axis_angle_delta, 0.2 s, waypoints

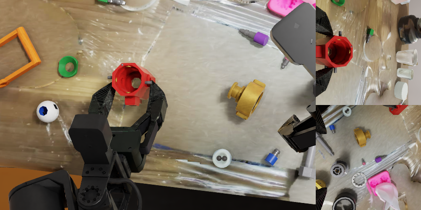R 223 -246 161, 19 17 -97, 64 -77 -1, 95. L 257 56 39, 81 1 -59, 0 -100 -1, 62. Camera 146 -210 901, 8 25 -96, 2 -97 -25

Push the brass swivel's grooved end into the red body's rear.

right position: 0.0 0.0 0.0; rotation: -0.88 -0.33 0.35 0.1
left position: 0.1 0.0 2.4; rotation: -0.48 0.63 0.61 1.0; gripper: 2.1
